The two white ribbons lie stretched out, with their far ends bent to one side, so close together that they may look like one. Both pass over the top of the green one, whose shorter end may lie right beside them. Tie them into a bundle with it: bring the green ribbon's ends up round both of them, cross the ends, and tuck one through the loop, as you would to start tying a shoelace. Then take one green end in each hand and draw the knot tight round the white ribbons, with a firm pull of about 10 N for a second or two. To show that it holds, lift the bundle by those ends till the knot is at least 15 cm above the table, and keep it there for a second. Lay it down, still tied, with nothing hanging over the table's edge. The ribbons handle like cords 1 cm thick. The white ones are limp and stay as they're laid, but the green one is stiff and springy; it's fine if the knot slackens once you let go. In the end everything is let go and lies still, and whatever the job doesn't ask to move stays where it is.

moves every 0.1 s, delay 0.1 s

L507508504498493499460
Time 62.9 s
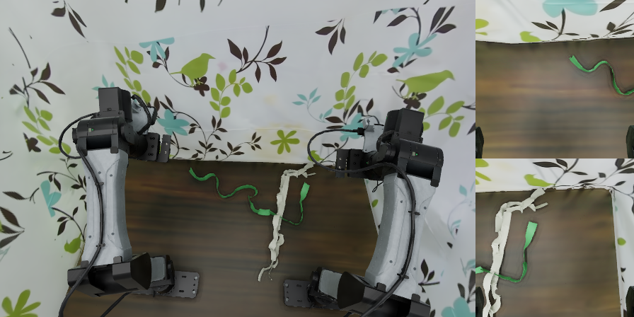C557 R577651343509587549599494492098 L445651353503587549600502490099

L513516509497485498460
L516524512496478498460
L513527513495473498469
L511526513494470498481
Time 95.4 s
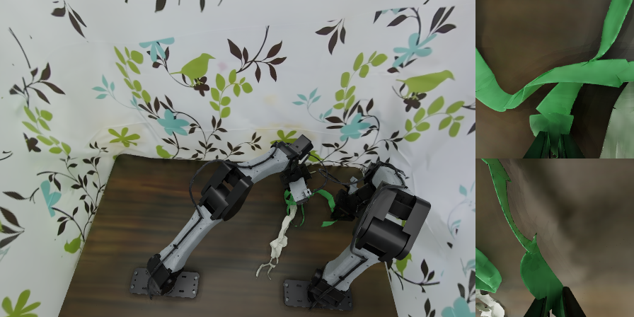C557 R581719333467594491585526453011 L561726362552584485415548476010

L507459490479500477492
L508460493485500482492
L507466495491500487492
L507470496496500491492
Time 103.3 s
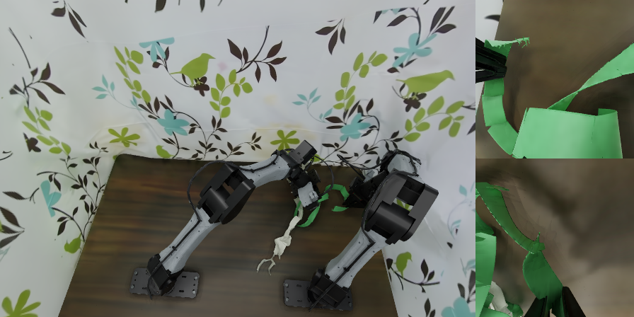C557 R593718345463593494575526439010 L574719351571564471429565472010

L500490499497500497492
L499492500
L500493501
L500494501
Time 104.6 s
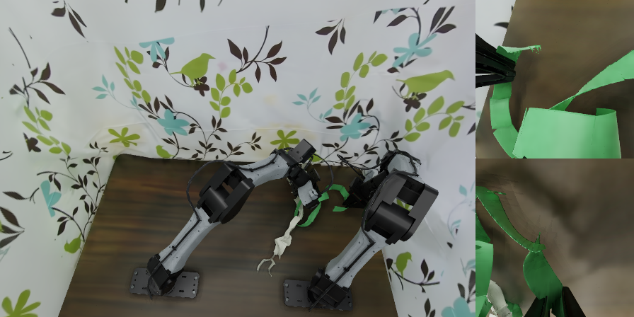C557 R593719345463593493575526439010 L574717350572561468431566470010

hold
hold
L499502500
L500502500
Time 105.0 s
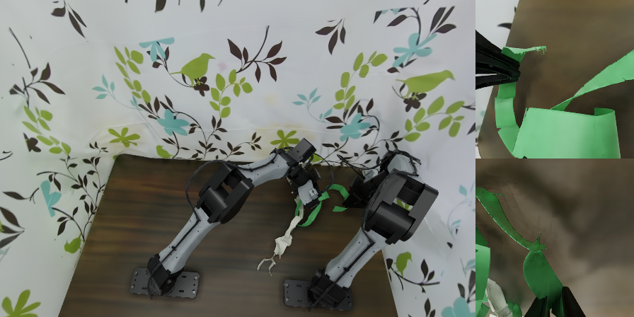C557 R593719345463593493575526439010 L574716350573561468431566470010

L499502500
L499502500
L500502500
L500502500
hold
R495505496503508498490
R490510493505515495490
R484508490507520493490
R483500493509523493490
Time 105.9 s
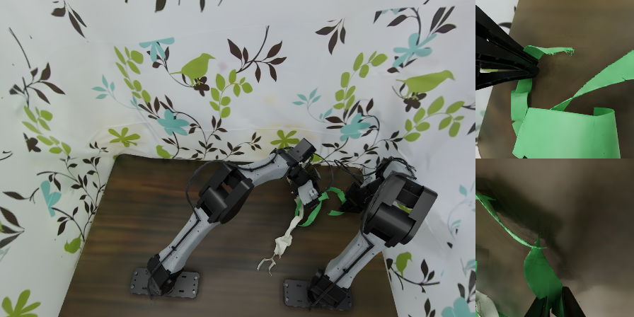C557 R592724343466594498571524434010 L574716350573561469431566470010

R479499492508523495490
R474500494507522497490
R470498495508520501490
R469497496509518503490
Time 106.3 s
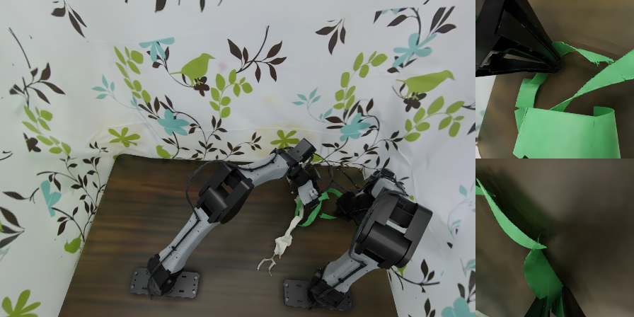C557 R587726340477596514559525423010 L574716350573561469431566470010

R477495498506513504490
R478494500507511506490
R480494502509509507490
R478493501509508507490
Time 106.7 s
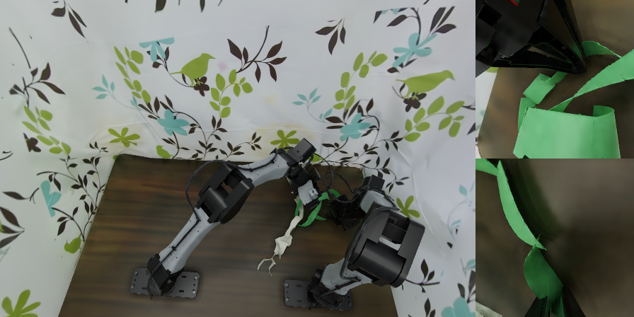C557 R581726339479595524547531418010 L574716350573561469431566470010

R481493502507505507490
R483493503507504507490
R485493503508504506490
R484493503509503507490
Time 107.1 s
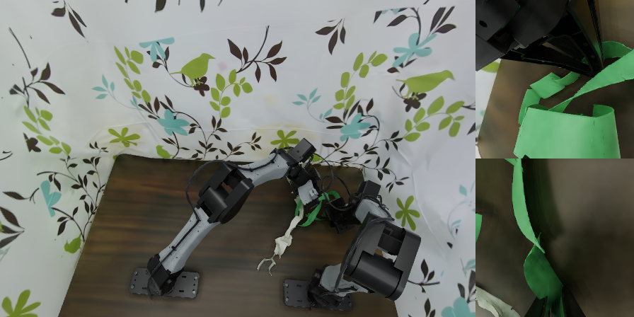C557 R577726339478592532541538417010 L574716350573561469431566470010

R484493503509503507490
R485492503510503507490
R486492502508502507490
R488493503506501506490
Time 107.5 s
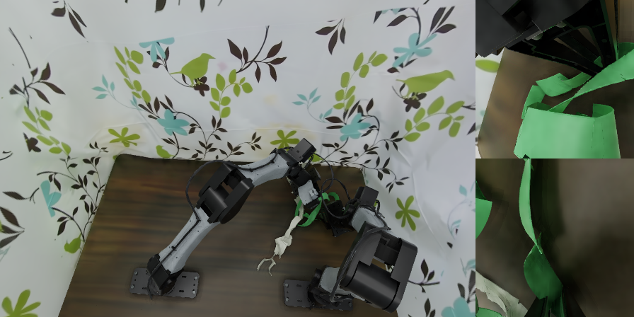C557 R574725339476589540535546419010 L574716350573561469431566470010

R492493504504500504490
R493494503503499503490
R494494503503499503490
R494494503503498503490
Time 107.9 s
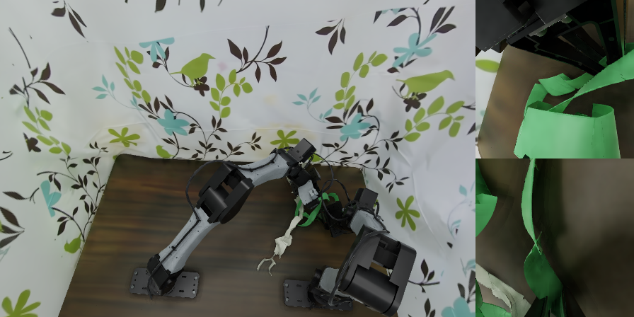C557 R573725339475587542533548419010 L574716350573561469431566470010

R494494503503498502490
R495495503503498502490
R497497502
R499498501
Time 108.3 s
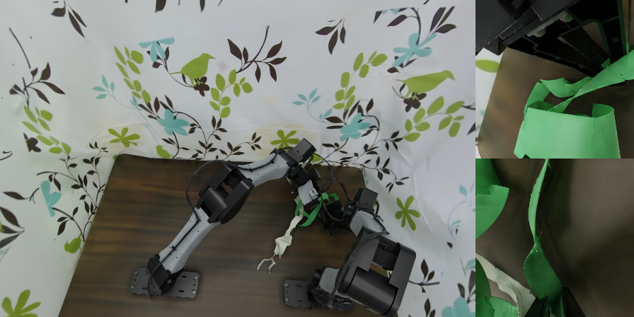C557 R571724340473586544533551420010 L574716350573561469431566470010

hold
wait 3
L498509505500498502492
L497516510501497504492
L497517510501497505491
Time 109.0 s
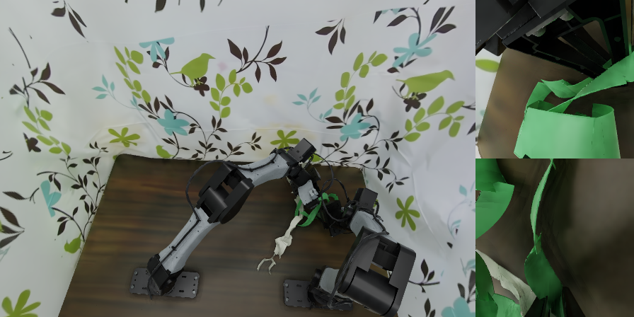C557 R571724340472585544533552421010 L574716350573562469431566470010

L496521513500497506492
L495522514500496506492
L495522515500496506491
L495519512500497505492
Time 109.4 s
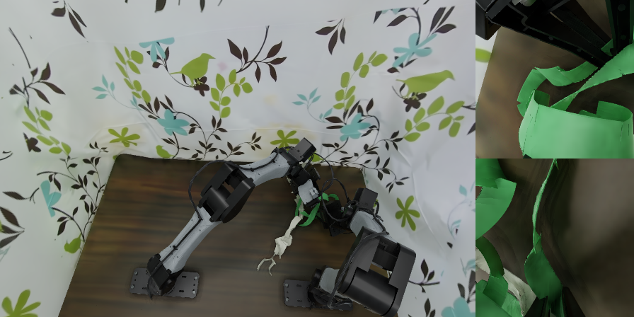C557 R571723340472585544533552421010 L573720353571565471429564469010

L496517511500497504491
L496515511500497504491
L496516511500497505492
L496516512500497505492
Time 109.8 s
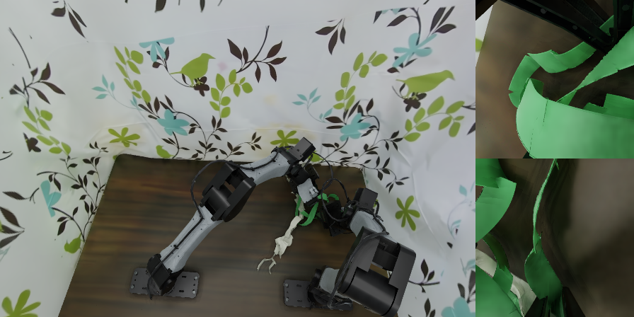C557 R571723340472585544533552421010 L573722355569567473428562468010

L496516512500497505492
L496514510500498504492
L496513508500498503492
L497511506
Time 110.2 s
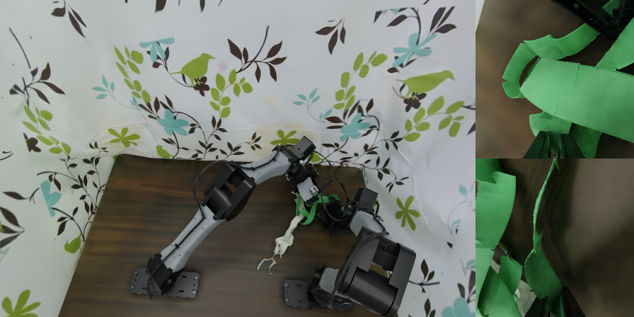C557 R571723340472585544533552421010 L573723357568569474427560467010

L497511505
L497511505
L497511505
L497509504
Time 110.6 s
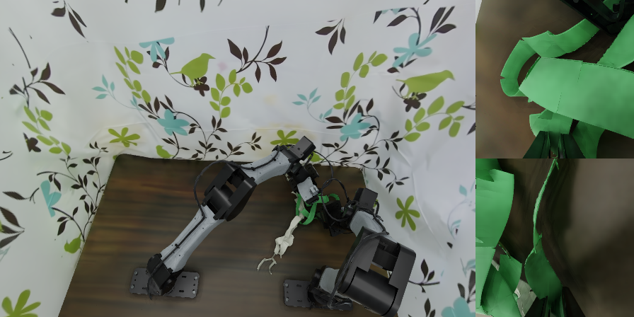C557 R571723340472585544533552421010 L573724358567570475427559467010

L498506503
L499502501
hold
hold
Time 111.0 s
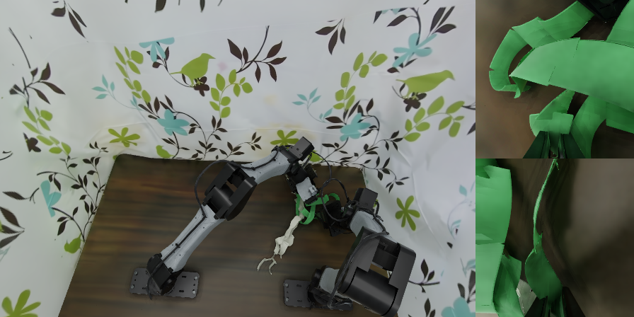C557 R571723340472585544533552421010 L572726359567570475426558466010

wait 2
L500499499500500500514
L499498500500500500514
L494491501500500500511
L488486502
L482478501498499500500
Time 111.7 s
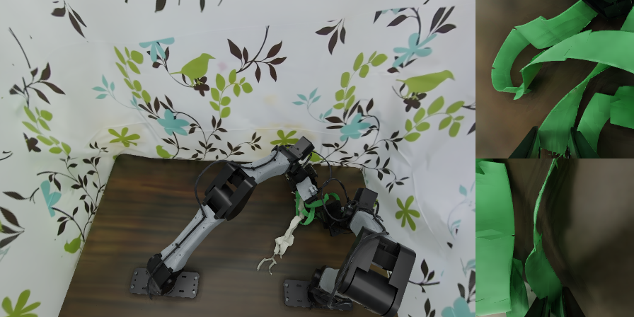C557 R571723340472585544533552421010 L572726359567570476426558466022

L478469500497497500500
L478463496494495499500
L480458491492493497500
L483460484487490496500
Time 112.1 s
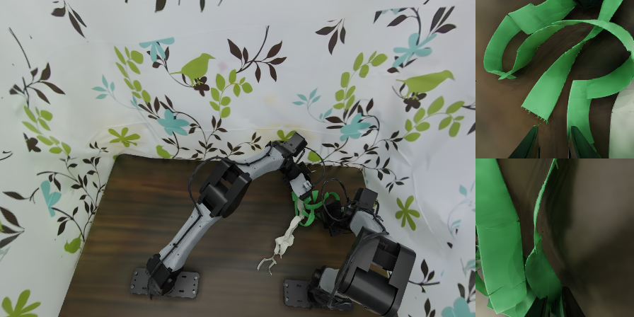C557 R571723340472585544533552421010 L565723360566571475426554460022

L484464478483487497500
L487468477481485497500
L488470476479484497500
L489474476478484497500
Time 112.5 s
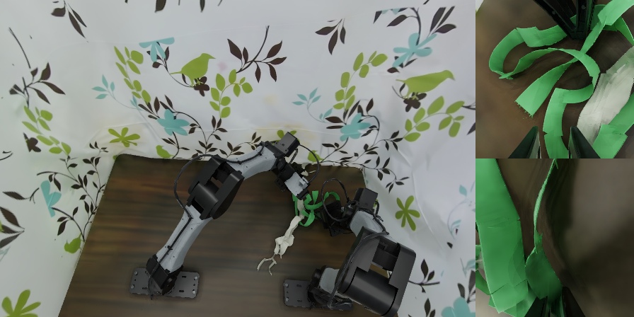C557 R571723340472585544533552421010 L559718355568568474432546443022

L489477476477484498500
L491482475477484499500
L493485474477484499500
L495487475478485499500
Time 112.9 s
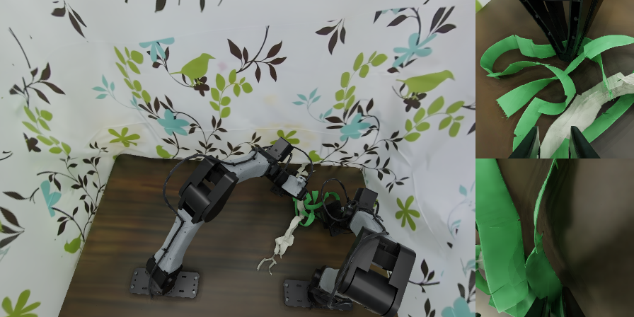C557 R571723340472585544533552421010 L555717348572564472443532425022

L496489475479488500500
L498489478482490500500
L500486483488494499500
L501485484490495498500
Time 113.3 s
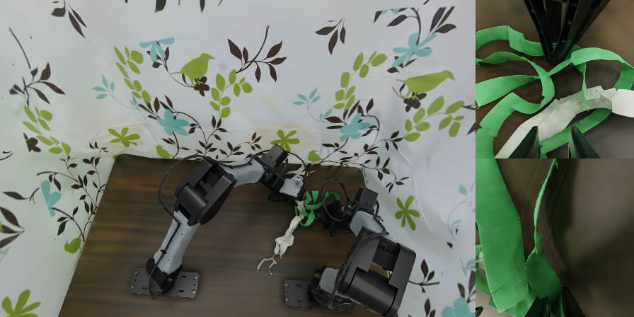C557 R571723340472585544533552421010 L553719344574561471454515413022

L502484484492496497500
L501485482491496497500
L501486481491497498500
L501486481491497498500
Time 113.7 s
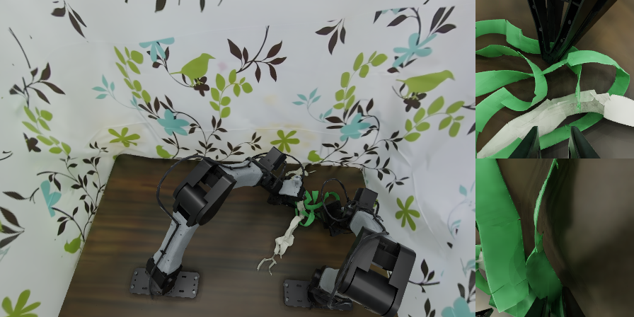C557 R571723340472585544533552421010 L552719341575559471460507409022

L502485483493498498500
L503484485496499497500
L503482488498500497500
L503482489499501497500
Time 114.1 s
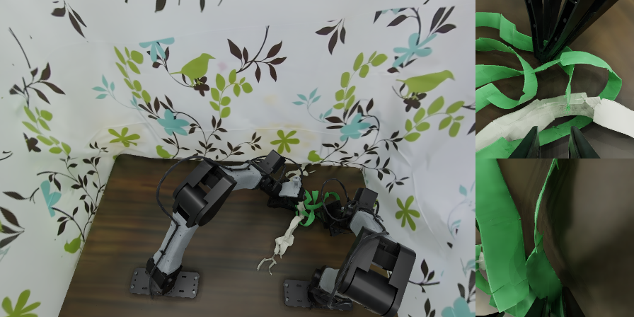C557 R571723340472585544533552421010 L552720339575559470463500407022

L502482490500502496500
L502482490500502496500
L503485491500502497500
L502491494
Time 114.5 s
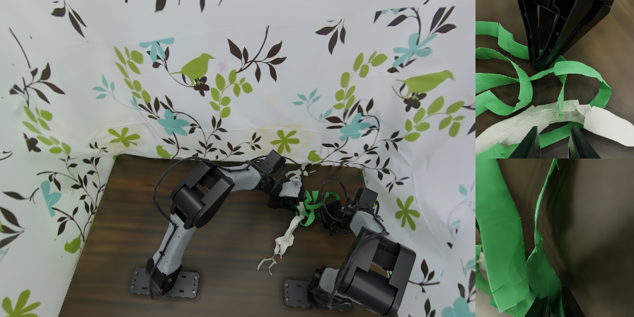C557 R571723340472585544533552421010 L552717338576557470463500407022

L500498497
L499502499
hold
hold
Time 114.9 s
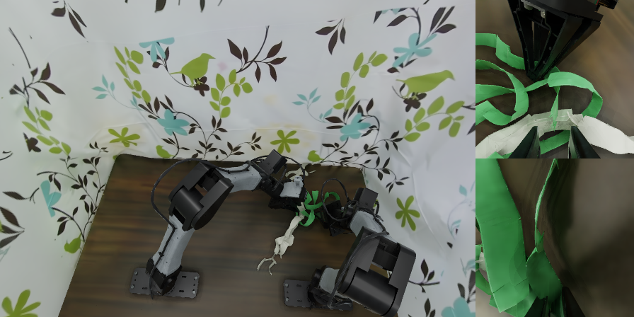C557 R571723340472585544533552421010 L553715337577556469462500408022

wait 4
L506507498500501500500
L511511495500502500500
L515514493500503500500
L513517494499503501500
L512520497498502502500
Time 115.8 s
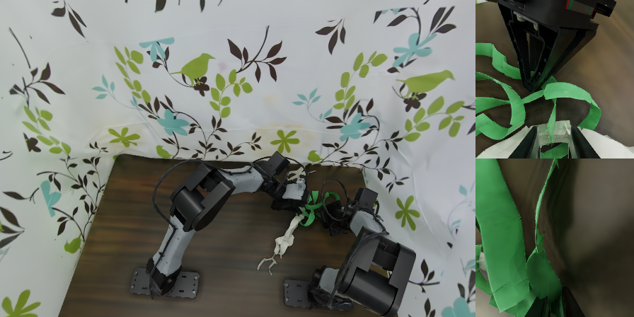C557 R571723340472585544533552421010 L555715334577555467460502409022

L512517501
L513513501
L513512501500501501500
L512513501
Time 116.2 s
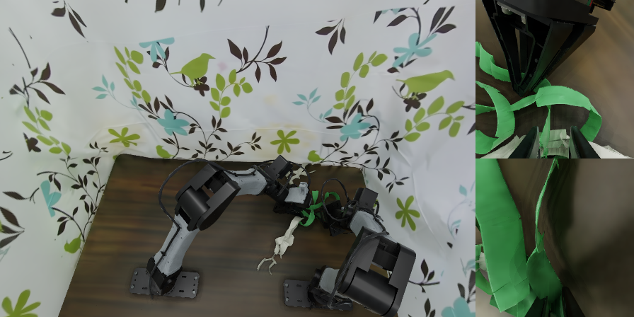C557 R571723340472585544533552421010 L557718333576555466458501409022

L512515502
L509515502
L508513503
L506511504
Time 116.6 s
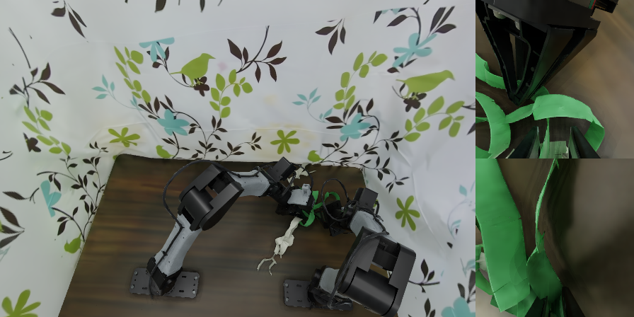C557 R571723340472585544533552421010 L559719332575555464457500410022

L506511505
L505511505
L505511505
L503509503
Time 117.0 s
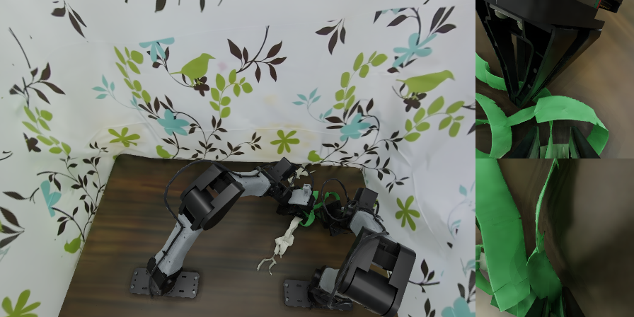C557 R571723340472585544533552421010 L560720332575555464457500410022

L502506503
L501505502
L500504502
L499503501
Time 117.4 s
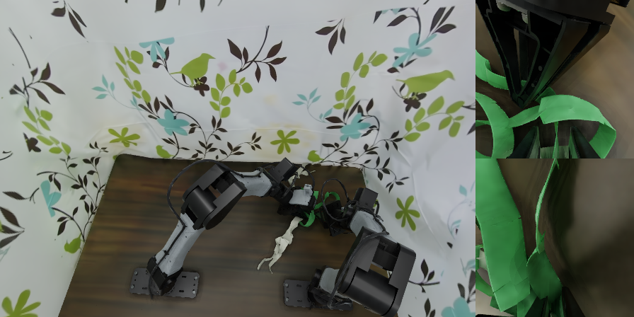C557 R571723340472585544533552421010 L561721332575556465457500410022

L499502501
L499502500
hold
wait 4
L500501500500501500478
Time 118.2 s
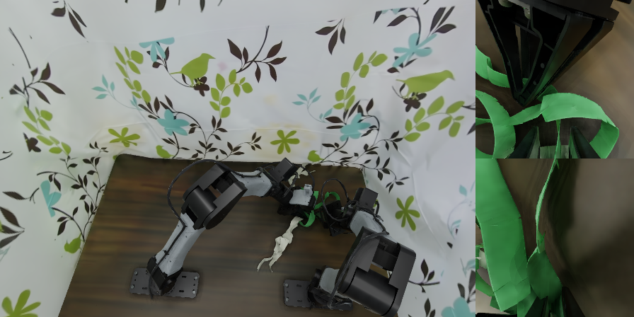C557 R571723340472585544533552421010 L561722333575556465458500409022

L500501500500501500478
L500500500500501499491
L499500500500501499491
L499500500500500500491
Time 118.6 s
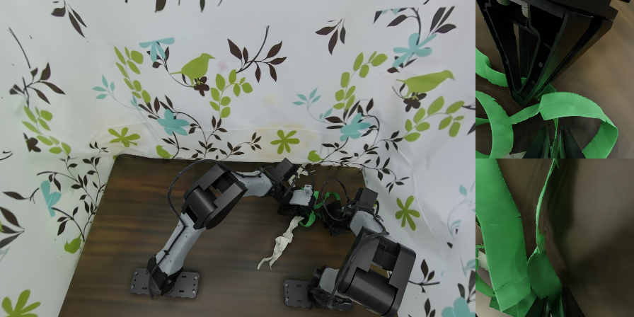C557 R571723340473585544533551421010 L561722333575556465458500409010

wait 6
R499499500500500500514
R499499499500500500513
R502491496500500500511
R505484493
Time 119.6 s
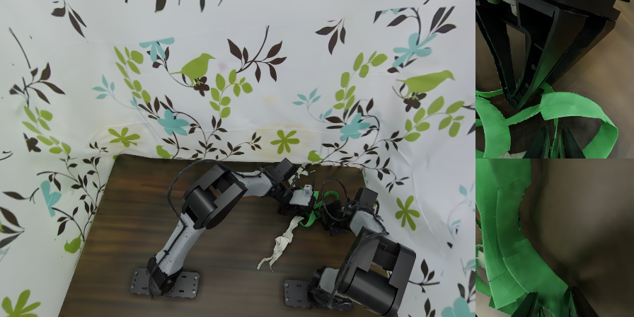C557 R571724340472586543533551420022 L561722333575556465457500410010

R508476496501498498500
R511473500502495496500
R511475503501490495500
R511477505500487493500
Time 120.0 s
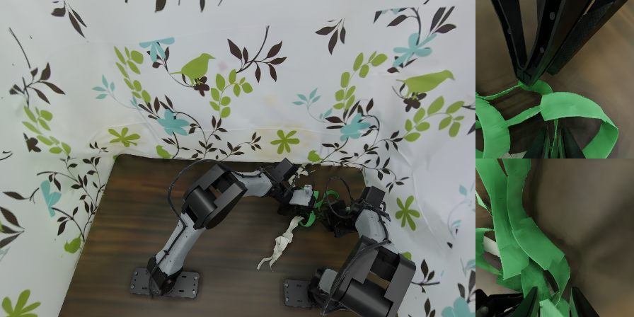C557 R572717337470587539533548419022 L561722333575556465457500410010

R510483510498483491500 L498500500
R509491513495480490500 L497499500500499499491
R509497514493478489500 L494498500499497498491
R508499514492476488500 L491497500499495497491
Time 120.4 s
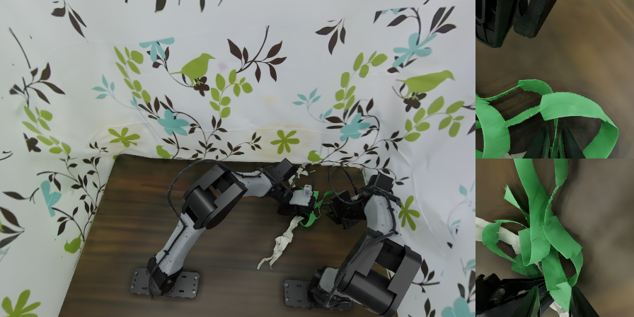C557 R574710339469590531546543423022 L561722332576555465457502410010

R508500515492475488500 L485494501497492498491
R507500515492475487500 L480493502496490498491
R506502517493475488500 L481493503495490499491
R505504517493475488500 L485493503495492500491
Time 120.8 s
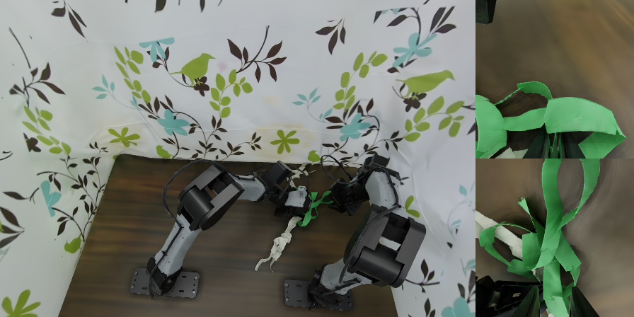C557 R574709344470594516567532433022 L558722332581551470462505407010

R504506519493474489500 L490494503496494501491
R502508519492474490500 L493494502497496501491
R501508519493475490500 L494494502498497501491
R501508517494478491500 L495494502499497500491
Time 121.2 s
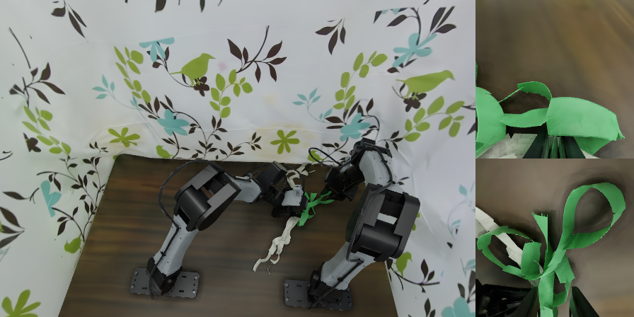C557 R574709351474597501583523449022 L557721333582550471466502406010

R502507514495481492500 L495494502
R504506508497486494500 L495494502
R503507506497488495500 L497495503
R502506505496489495500 L499495502
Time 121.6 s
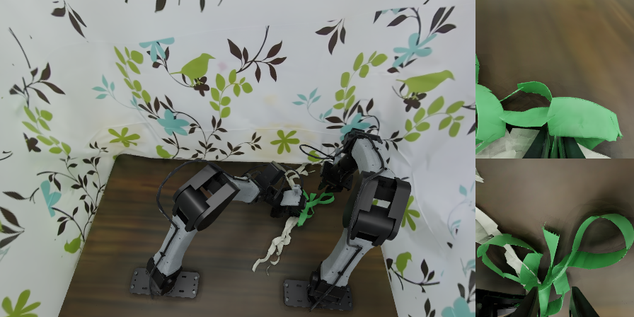C557 R573710355479598494591517463022 L556721333582550472467501405010

R501507507496489495500 L500495502
R501507507496488495500 L500495502
R501507507496488495500 L501496501
R502507506496490496500 L501496501
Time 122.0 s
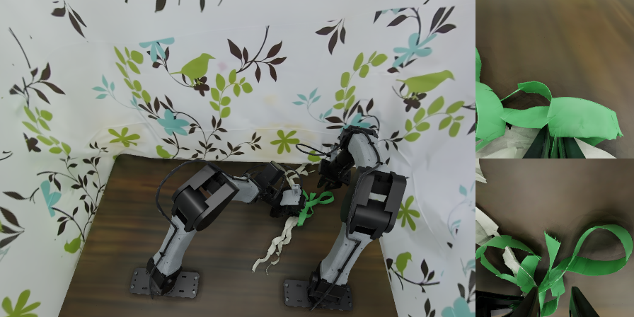C557 R573710357482598489594514470022 L555721333582551473469500405010

R502507503497493496500 L501496500
R503506500497495497500 L501496500
R502505499498496497500 L501496500
R502506499498496497500 L501497500
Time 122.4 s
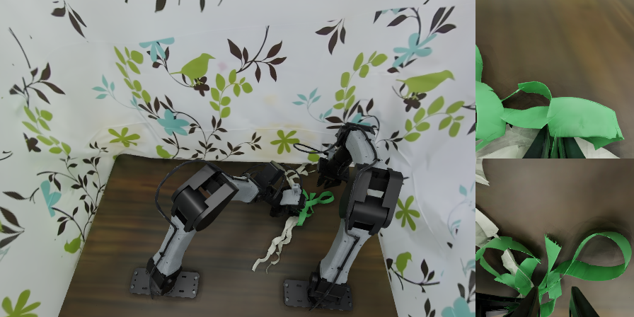C557 R573711358483598487596513474022 L555721333582551473469501405010

R502506499498496497500 L501498500
R502505499498497498500 L501498500
R502503500 L501498500
L501498500
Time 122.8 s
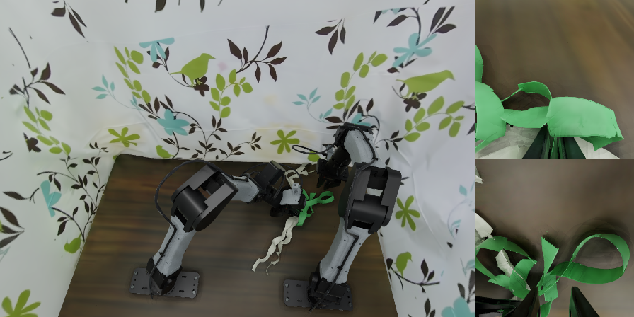C557 R573712358486598485597511477022 L555721333582551474469501405010

L501498500
L501498500
L501498500
L501498500
L501498500
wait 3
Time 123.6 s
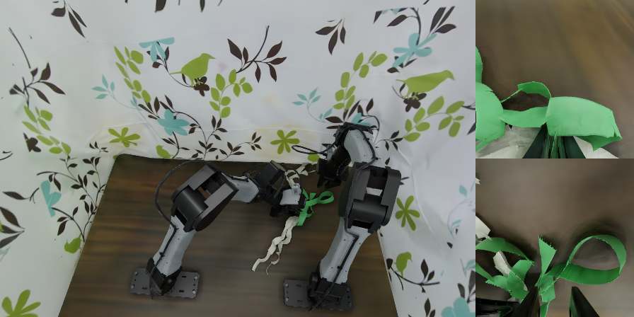C557 R573712358486598485597510478022 L555720333582550473469500405010

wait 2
R495510498499506497500
R491519495497512495500
R491519492496512495500
R494520489495512495500
R497520491496511495500
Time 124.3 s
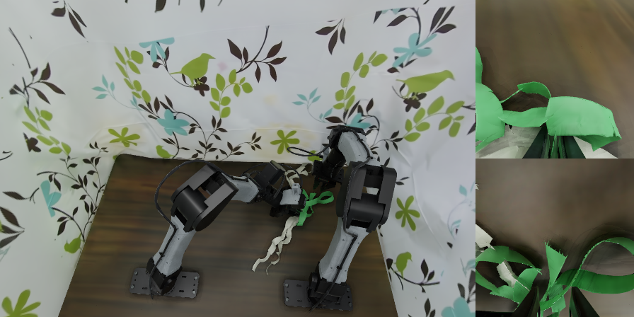C557 R570716358488598484596507472022 L555720333582550473469500405010

R497521489496510495500
R498517490496508497500
R499515490496506498500
R500515491497505498500
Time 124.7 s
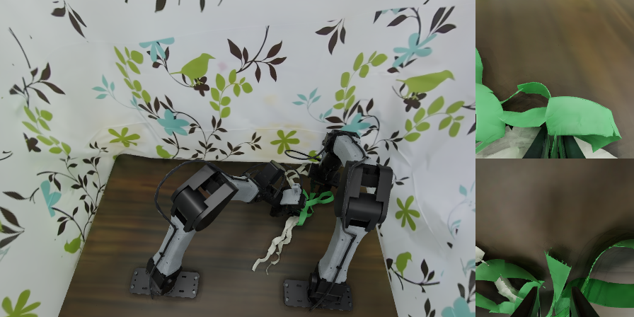C557 R569720357490598483594503465022 L555720333582550473468501405010

R500516491497504498500
R500516491497503498500
R499515491497503498500
R500515491498502499500
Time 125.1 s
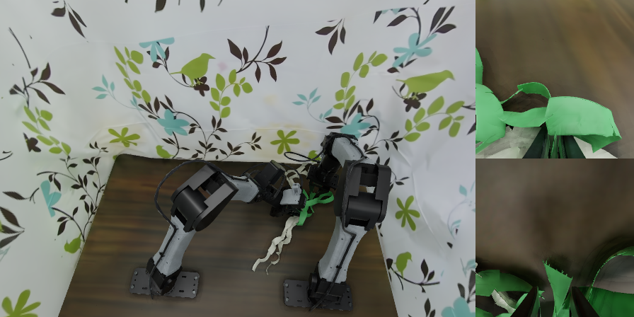C557 R569723357491598483593502463022 L555720333582550473468501405010

R500512491498502499500
R500509491498502499500
R501507492498502499500
R501506493498502499500
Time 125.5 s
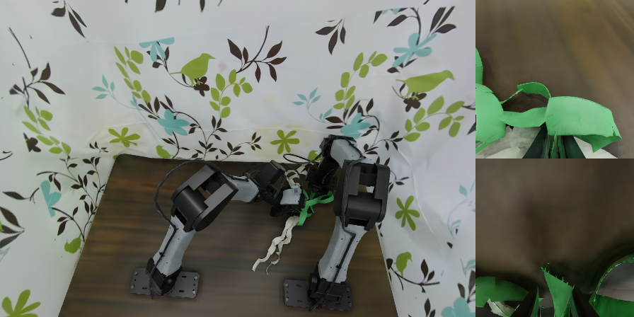C557 R569725356491598482593502463022 L555720333582550473468501405010

R501506493
R501506493
R501504495
R501502497
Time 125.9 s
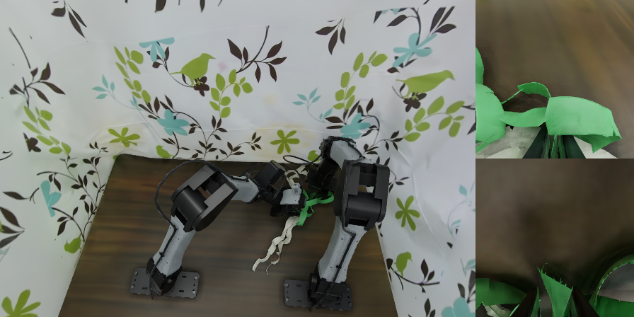C557 R569726355491598481593501462022 L555720333582550473468501405010

hold
hold
hold
hold
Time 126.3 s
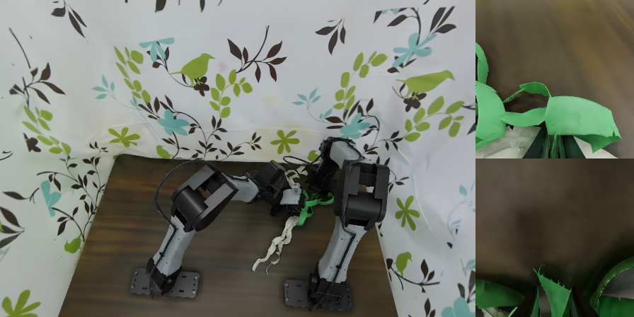C557 R569726354491598481592501461022 L555720333582550473468501405010

hold
R500500500500500500477
R500500500500500500477
R500499501500500500491
R500500501500500500491
